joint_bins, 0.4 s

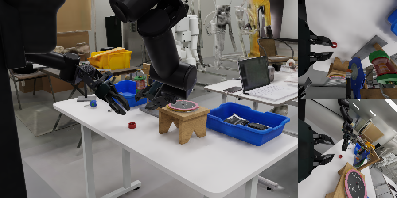R joints -7 -70 54 -93 -72 3 44, 289 -210 183, 21 87 -45, 59 -48 -65, 41. L joints -1 25 -37 -89 95 23 23, 355 -3 79, 40 -60 -70, 31 -63 71, 26. Camera -436 -1059 540, 64 71 -30, 75 -67 -1

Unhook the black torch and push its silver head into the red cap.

128 128 128 128 128 128 128 99 127 122 113 94 81 109 175 109
